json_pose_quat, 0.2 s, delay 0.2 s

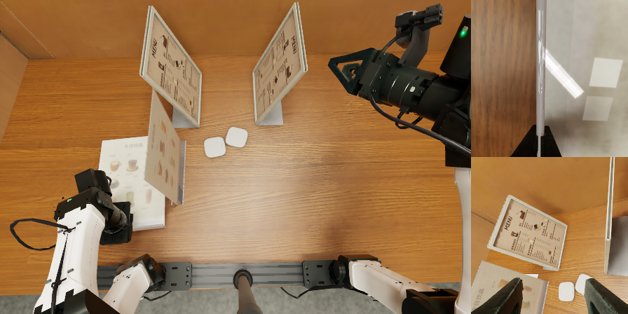R 360 -160 425, 71 54 -45, 21 -77 -60, 44. L 125 335 48, -11 9 -99, 99 9 -10, 4. Camera 67 29 793, 34 0 -94, -1 -100 0
{"right": {"position": [0.360, -0.160, 0.425], "rotation": [0.334, -0.851, 0.033, -0.403], "gripper": 0.044}, "left": {"position": [0.125, 0.335, 0.048], "rotation": [0.071, -0.674, -0.735, 0.004], "gripper": 0.004}}

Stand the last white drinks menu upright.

{"right": {"position": [0.314, -0.154, 0.538], "rotation": [0.471, -0.784, -0.053, -0.400], "gripper": 0.045}, "left": {"position": [0.172, 0.355, 0.136], "rotation": [-0.014, -0.670, -0.740, -0.065], "gripper": 0.000}}
